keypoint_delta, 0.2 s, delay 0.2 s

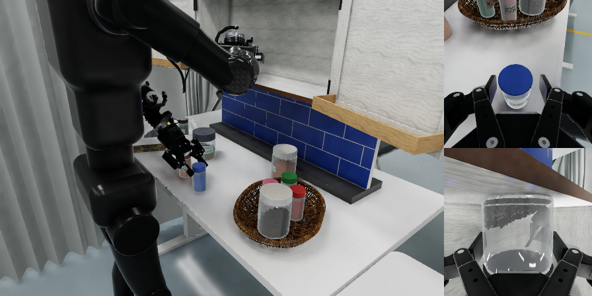R 80 166 1144, 17 31 94, -98 -1 18, 86. L -73 446 839, 64 60 -48, -60 1 -80, 63. Camera 519, 0 41 91, 100 0 0

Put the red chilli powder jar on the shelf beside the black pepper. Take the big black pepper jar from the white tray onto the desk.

R498495486505499500496499502 L490485508502501503497501495
